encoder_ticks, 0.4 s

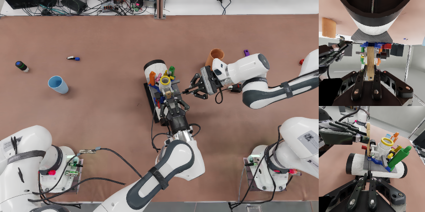R joints -58 55 79 -152 -70 171 -33, 310 -129 190, -2 73 -69, 93 27 26, 11. L joints -150 74 73 -107 16 118 64, 249 -28 264, 96 26 -8, -27 96 -11, 24. Camera -87 14 1038, 35 0 -94, -1 -100 0
1394,2670,2952,315,1255,3991,1672,11,341,2890,2876,829,2234,3391,2773,24

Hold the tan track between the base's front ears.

1394,2670,2952,315,1255,3991,1672,0,333,2885,2869,814,2247,3393,2743,0
